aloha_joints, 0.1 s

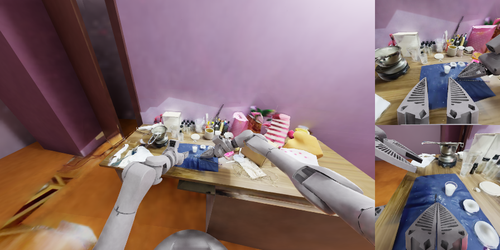R joints -12 -37 -39 -66 14 -14 64, 616 -85 22, 21 74 -65, 96 -27 0, 0. L joints 55 8 16 -137 -15 71 10, 573 59 103, 81 -26 -54, -30 -95 0, 67. Base. Camera 43 24 615, 87 0 -50, 0 -100 0
[0.965, 0.136, 0.271, -2.385, -0.257, 1.243, 0.168, 0.56, -0.207, -0.646, -0.682, -1.161, 0.237, -0.240, 1.124, 0.00, 0.000, 0.000, 0.000]

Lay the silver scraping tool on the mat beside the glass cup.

[0.965, 0.136, 0.271, -2.385, -0.258, 1.243, 0.169, 0.57, -0.207, -0.661, -0.682, -1.188, 0.240, -0.250, 1.124, 0.00, 0.000, 0.000, -0.001]
